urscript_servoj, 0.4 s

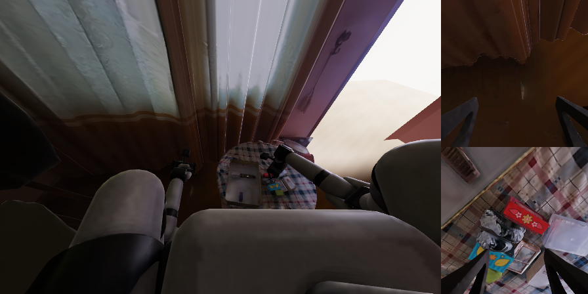R joints -14 37 -32 -98 -23 71 -56, 469 -259 79, 1 0 -100, 70 -72 1, 62. L joints 17 16 2 -109 -4 42 -3, 529 283 78, 71 14 -69, -3 -97 -22, 89. Torso joints 508. Base. Camera 65 61 722, 70 0 -72, 0 -100 0
servoj([-0.2470, 0.6507, -0.5509, -1.7150, -0.3986, 1.2447, -0.9857]) # right
rq_move(81) # right
servoj([0.3033, 0.2744, 0.0411, -1.9030, -0.0733, 0.7416, -0.0437]) # left
rq_move(2) # left
set_torso([0.508])
set_base([0.000, 0.000, 0.0000])

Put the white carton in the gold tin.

servoj([-0.1528, 0.6735, -0.3462, -1.7264, -0.3338, 1.3369, -0.9458]) # right
rq_move(79) # right
rq_move(1) # left
set_base([0.000, 0.000, -0.0006])
